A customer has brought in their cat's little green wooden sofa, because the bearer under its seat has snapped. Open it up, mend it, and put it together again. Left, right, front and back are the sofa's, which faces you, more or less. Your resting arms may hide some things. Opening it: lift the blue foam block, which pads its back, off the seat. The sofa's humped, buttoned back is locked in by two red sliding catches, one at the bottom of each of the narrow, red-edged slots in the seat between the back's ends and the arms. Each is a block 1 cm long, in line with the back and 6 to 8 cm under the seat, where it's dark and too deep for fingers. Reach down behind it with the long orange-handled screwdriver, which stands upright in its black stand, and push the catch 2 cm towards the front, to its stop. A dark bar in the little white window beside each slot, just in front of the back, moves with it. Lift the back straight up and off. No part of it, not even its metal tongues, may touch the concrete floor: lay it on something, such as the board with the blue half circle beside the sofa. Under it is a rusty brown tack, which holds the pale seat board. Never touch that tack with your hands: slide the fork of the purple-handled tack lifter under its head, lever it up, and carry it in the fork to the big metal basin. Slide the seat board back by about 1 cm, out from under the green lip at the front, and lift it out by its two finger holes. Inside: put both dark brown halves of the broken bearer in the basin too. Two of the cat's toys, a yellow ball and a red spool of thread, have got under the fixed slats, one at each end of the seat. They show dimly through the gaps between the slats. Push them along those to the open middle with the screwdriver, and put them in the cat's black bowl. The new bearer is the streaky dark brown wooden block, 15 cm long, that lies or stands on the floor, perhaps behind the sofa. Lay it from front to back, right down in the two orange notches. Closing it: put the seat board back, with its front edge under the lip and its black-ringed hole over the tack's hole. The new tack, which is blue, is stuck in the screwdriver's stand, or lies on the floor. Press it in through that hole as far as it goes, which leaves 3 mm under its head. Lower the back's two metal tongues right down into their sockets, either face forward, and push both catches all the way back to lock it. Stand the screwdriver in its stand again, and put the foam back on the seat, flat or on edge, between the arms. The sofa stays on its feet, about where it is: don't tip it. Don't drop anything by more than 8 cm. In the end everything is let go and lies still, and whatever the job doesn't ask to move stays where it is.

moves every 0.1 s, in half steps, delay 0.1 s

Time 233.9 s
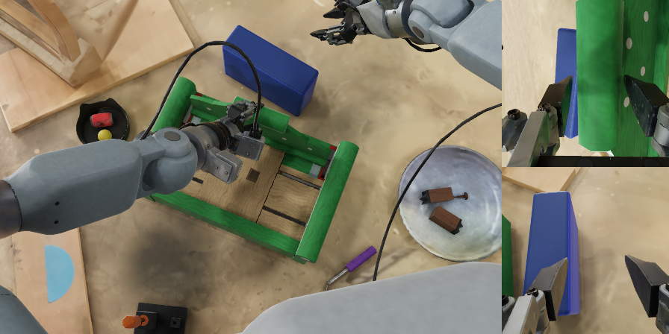C574 R532744399444574537556501583052e617645304 L501748350550568554472571435045e398643272

L470446438497496493500
L462436414494490487500
L448452392488482478500
L446462379485476471500
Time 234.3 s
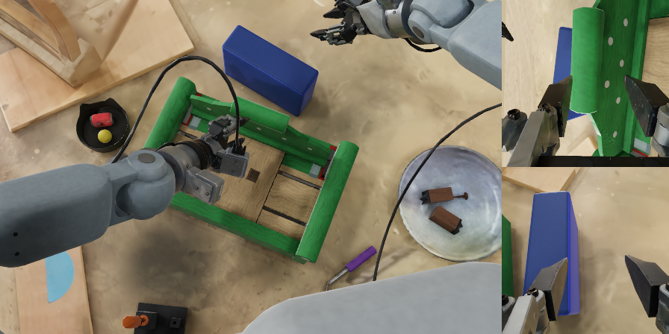C574 R532744399444574537556501583052e617645304 L493738337551566555481571432045e388638259

L435484373480472472500e444490344
L437490371476472472500e458484343
L434494377476470472500
L431494381476470474500
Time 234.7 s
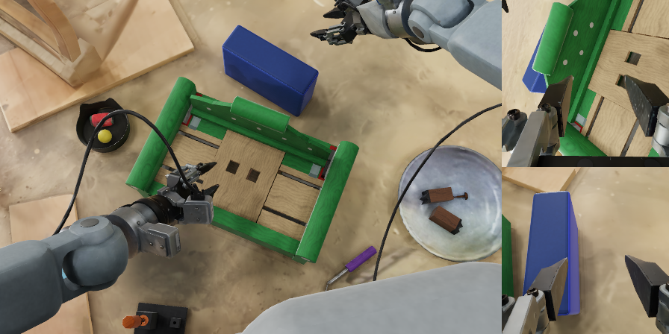C574 R532744399444574537556501583052e617645304 L480735315553564556506563422045e378634232

L430502378474470475500
L427502382474470475500
L425502380474470475500
L423504381474470475500
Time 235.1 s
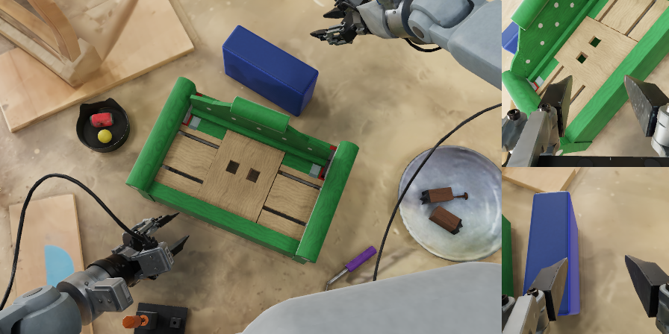C574 R532744399444574537556501583052e617645304 L463734288553563556538542417045e377621202

L425506380472472475500
L421512381472472477500
L426516386475476479500e519440475
L434518391475482479500e508452501
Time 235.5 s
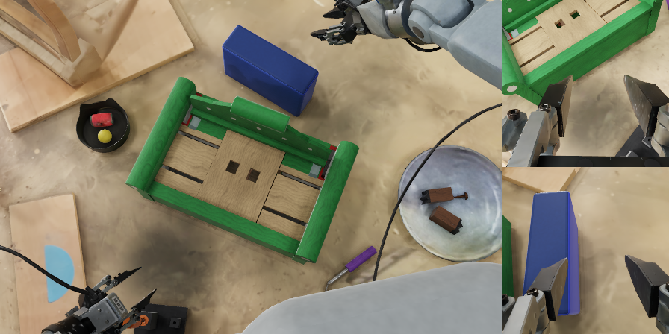C574 R532744399444574537556501583052e617645304 L450734267554564555558520421045e383609185

L449520416480490484500
L461518443487496492500
L483510471493498495500
L492504490
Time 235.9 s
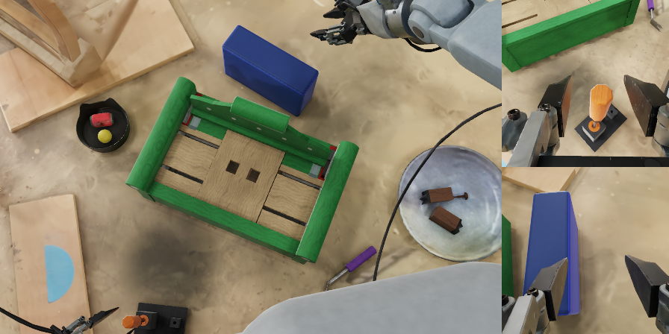C574 R532744399444574537556501583052e617645304 L440737249558564551566501425045e384603186

hold
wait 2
L504516501500502502500
L508534501
L511548504
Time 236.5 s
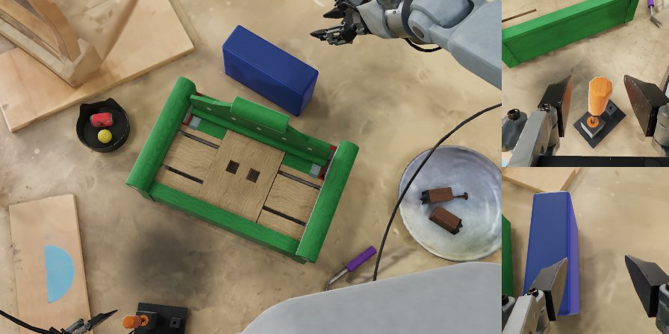C574 R532744399444574537556501583052e617645304 L440740249558564551566501425045e383605187

L509554506502502502500
L509552506
L507550505
L505542505
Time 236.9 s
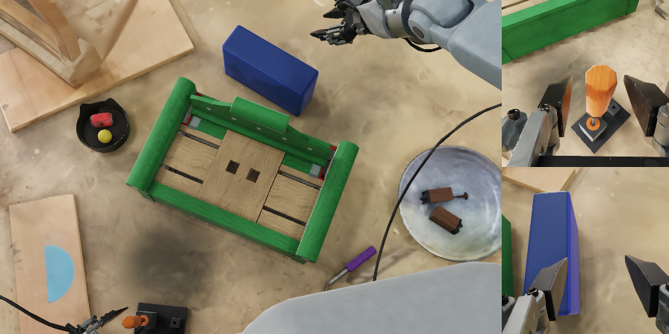C574 R532744399444574537556501583052e617645304 L443750250557564551565502424045e379614195

L504536501
L500520500
L500508498
hold
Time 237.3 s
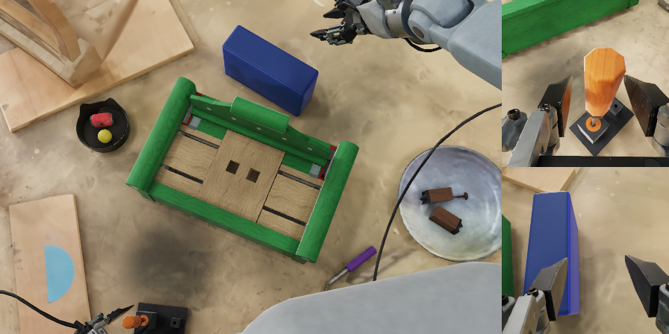C574 R532744399444574537556501583052e617645304 L443756251558564550565502424045e377620200

hold
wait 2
L500500500500500500463
L500500500500500500463
L500500500500500500474
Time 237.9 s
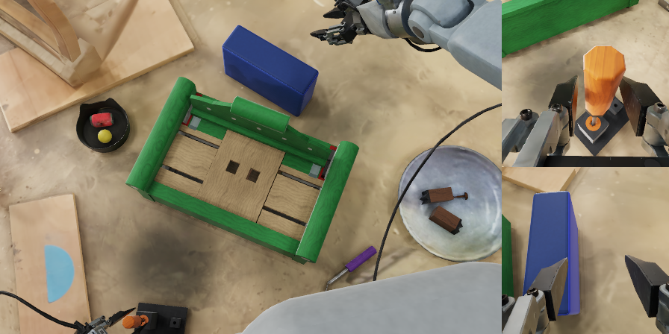C574 R532744399444574537556501583052e617645304 L443756251557564550565502424028e377620201

L500500500500500500488
L500500500500500500488
L500500500500500500488
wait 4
L500484500
L500470500
L500460502
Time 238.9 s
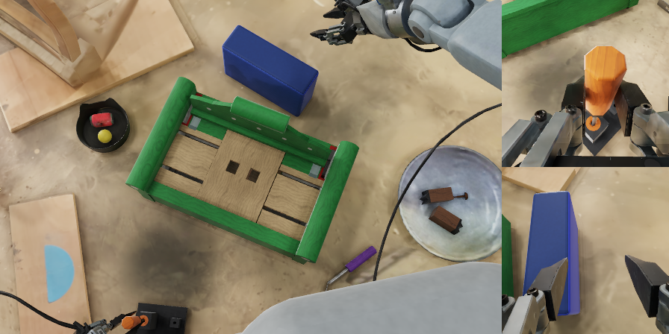C574 R532744399444574537556501583052e617645304 L443754250557565550565502424022e378618199

L502458502
L503456505
L503456505
L503456505
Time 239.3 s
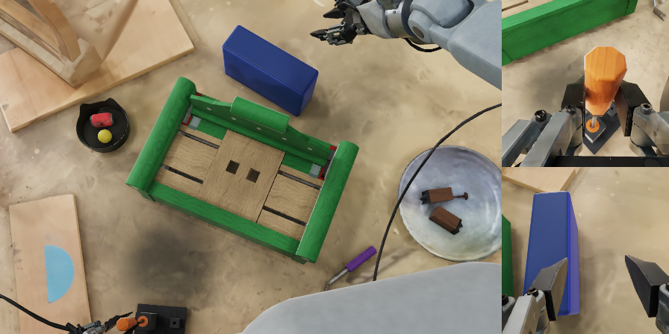C574 R532744399444574537556501583052e617645304 L443746250557565550565502424022e380611192

L503456505
L503456507
L501456506
L501450506
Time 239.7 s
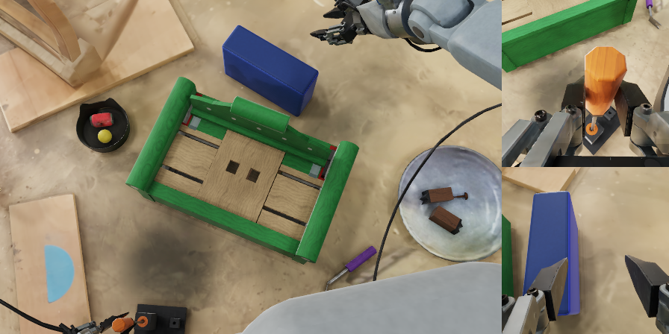C574 R532744399444574537556501583052e617645304 L443738250558565550565501424022e384604186

L501444506
L510438538500504500490
L516436572500508500490
L527446616504514499490
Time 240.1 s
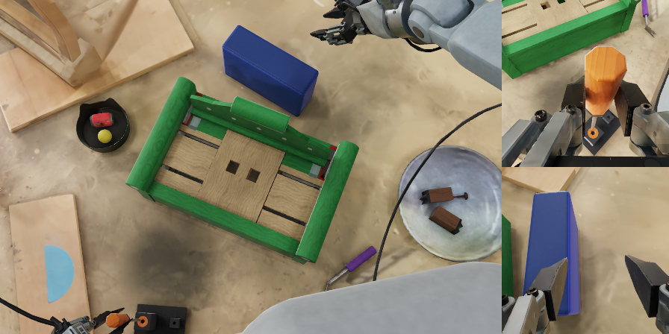C574 R532744399444574537556501583052e617645304 L444727254558565548564500423022e387598181

L529466637504516501490
L533472648504518501490e457572564
L528472645504518501490e458576576
L524476642504518501490
